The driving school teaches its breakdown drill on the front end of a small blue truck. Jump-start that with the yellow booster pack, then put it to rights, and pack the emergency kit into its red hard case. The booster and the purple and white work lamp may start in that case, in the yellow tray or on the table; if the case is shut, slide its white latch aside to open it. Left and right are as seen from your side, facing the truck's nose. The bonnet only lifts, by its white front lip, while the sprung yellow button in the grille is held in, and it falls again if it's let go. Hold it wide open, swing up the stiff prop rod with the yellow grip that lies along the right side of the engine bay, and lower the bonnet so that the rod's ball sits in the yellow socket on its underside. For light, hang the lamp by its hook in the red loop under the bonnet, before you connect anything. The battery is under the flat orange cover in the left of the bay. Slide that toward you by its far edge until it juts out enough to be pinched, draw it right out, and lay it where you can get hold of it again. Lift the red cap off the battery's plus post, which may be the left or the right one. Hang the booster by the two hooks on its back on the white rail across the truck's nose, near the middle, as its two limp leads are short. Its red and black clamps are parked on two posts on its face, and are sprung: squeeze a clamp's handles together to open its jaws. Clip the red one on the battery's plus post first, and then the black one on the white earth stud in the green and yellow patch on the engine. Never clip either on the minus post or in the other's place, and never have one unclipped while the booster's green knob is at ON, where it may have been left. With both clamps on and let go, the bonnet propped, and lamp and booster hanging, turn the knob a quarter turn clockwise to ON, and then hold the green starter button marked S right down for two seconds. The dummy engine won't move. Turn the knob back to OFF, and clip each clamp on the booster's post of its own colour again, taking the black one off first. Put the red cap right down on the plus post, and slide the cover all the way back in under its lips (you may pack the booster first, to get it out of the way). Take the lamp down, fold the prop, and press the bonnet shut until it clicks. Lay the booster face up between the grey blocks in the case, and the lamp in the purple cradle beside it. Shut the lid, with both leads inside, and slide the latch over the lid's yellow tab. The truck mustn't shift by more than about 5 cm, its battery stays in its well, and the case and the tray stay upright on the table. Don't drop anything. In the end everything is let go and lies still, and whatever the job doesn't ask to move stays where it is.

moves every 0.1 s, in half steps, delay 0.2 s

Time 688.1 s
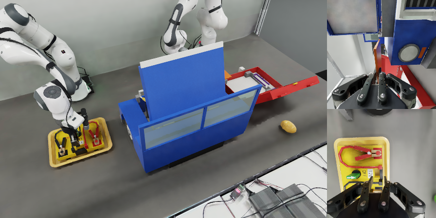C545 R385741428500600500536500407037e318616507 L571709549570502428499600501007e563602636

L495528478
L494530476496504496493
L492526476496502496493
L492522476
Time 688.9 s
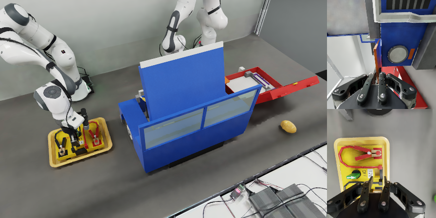C545 R385741428500600500536500407037e318616507 L570718548569502428499600501007e556607630

L495512482
L495516482
L495516482
L495514482
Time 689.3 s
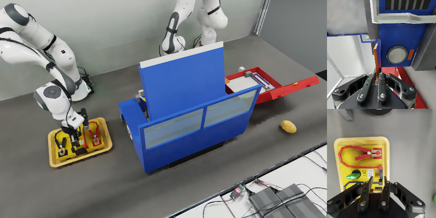C545 R385741428500600500536500407037e318616507 L570719548570501428499600500007e555608629

L495510482
L495508484
L495508484
L495506484
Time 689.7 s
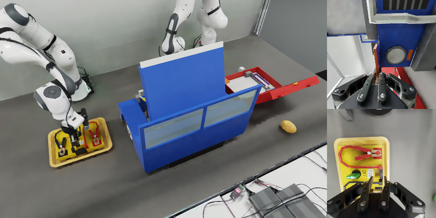C545 R385741428500600500536500407037e318616507 L570720548570500428500600500007e554609628

L497506488
L499504492
L500504494
L500504496
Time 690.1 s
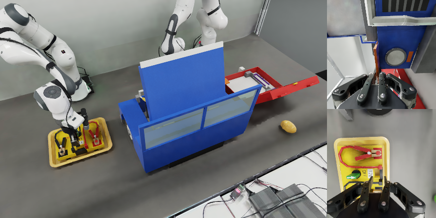C545 R385741428500600500536500407037e318616507 L569720546569499428500600499007e553610627

L500504496
L500506498
L500506498
L500504500
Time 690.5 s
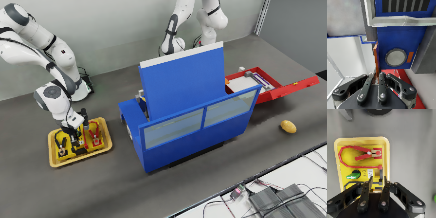C545 R385741428500600500536500407037e318616507 L569720546569499428500600499007e553610627

L500506500
L500506500502500500527
L500506500502500500527
L500506500502500500527
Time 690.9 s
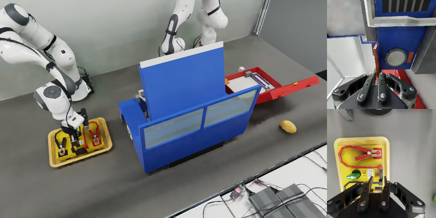C545 R385741428500600500536500407037e318616507 L569720546569499428500600499007e553610627

L500500502500500500517
L500492502
L498490502
L500488502
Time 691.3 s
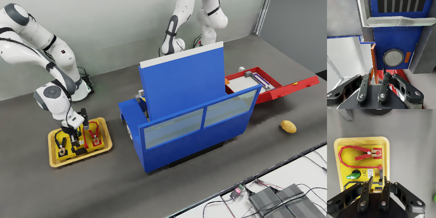C545 R385741428500600500536500407037e318616507 L569722545569501428500600501034e553610626

L500488502
L502488502
L502488502
L500490502
L500492502
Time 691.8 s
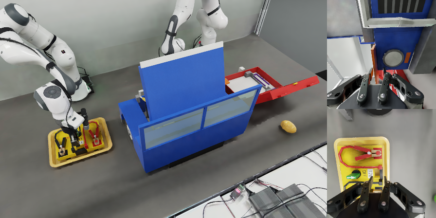C545 R385741428500600500536500407037e318616507 L569722545569500428500600500034e553610626

L492492525
L481494545
L472488562502500506500
L469484572503500512500
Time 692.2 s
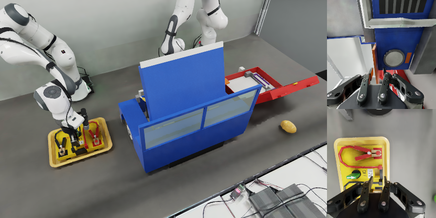C545 R385741428500600500536500407037e318616507 L568722546568500427500600500034e553610626

L464464567506502526500
L462448559509502538500
L463440547513502547500
L466436536516500553500
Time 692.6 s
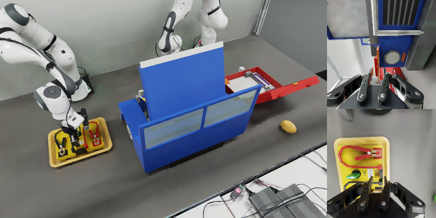C545 R385741428500600500536500407037e318616507 L561720552567504426494600500034e555607631

L470438526518500555500
L473444518518498555500
L478454505518496553500
L484462495518494553500
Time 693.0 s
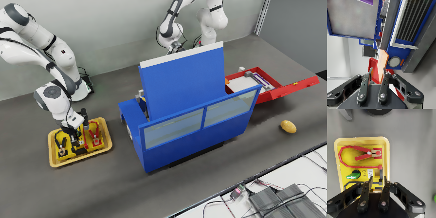C545 R385741428500600500536500407037e318616507 L553711554562523425469595504034e570599645

L485472481518492553500
L484476473518490553500
L483480461516490553500
L479480449516488553500
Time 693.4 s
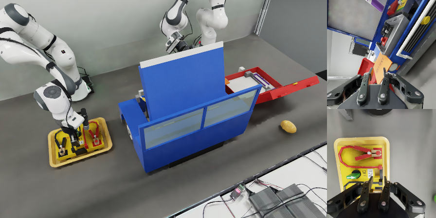C545 R385741428500600500536500407037e318616507 L549703551554542427445583508034e585596655

L480482439516486553500
L479486431514486553500
L483490421512484553500
L484496415512482553500
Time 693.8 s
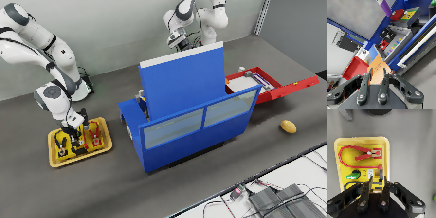C545 R385741428500600500536500407037e318616507 L547699542544559432424565508034e591596658

L488506409511482551500
L489514400511482547500
L489522421510486533500
L488534417508486532500
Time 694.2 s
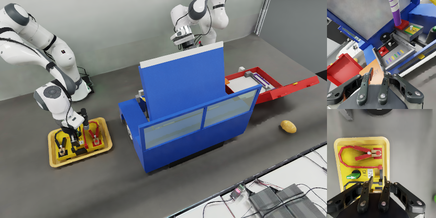C545 R385741428500600500536500407037e318616507 L547696531531571437409541502034e592596656

L486540413508484534500
L487538421508486530500
L494540418506486528500
L495540424504488524500
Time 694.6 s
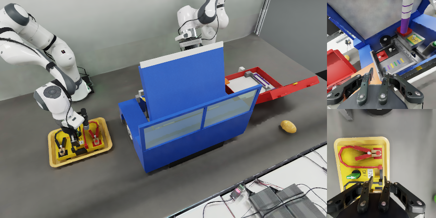C545 R385741428500600500536500407037e318616507 L547697521522577440403524496034e590596650

L495540430503488522500
L496538436503490520500
L494532444503492516500
L495530452503492514500
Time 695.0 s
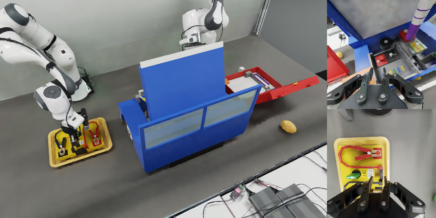C545 R385741428500600500536500407037e318616507 L548701512515580442401512491034e586597644

L495526458503494510500
L495526460503496510500
L495524462503496510500
L495526462503496508500
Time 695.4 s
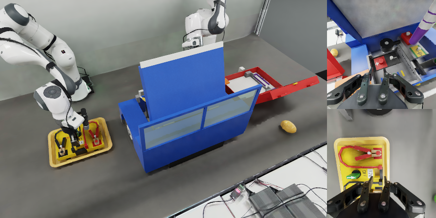C545 R385741428500600500536500407037e318616507 L549703508512581442401505487034e584598640

L497526462503496508500
L496522466502496506500
L494520470
L494518474
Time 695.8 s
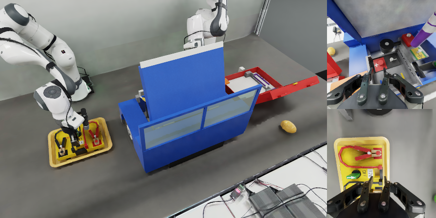C545 R385741428500600500536500407037e318616507 L549704506510581443401501485034e583598638

L493516478
L495516478
L495516480
L495516480
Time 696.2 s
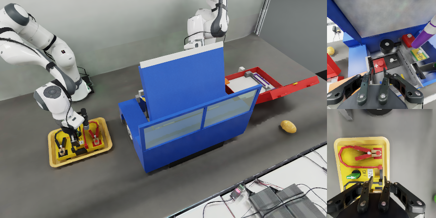C545 R385741428500600500536500407037e318616507 L549704505509581443401500485034e582599637

L495512486
L495508492
L496500498
L498496502
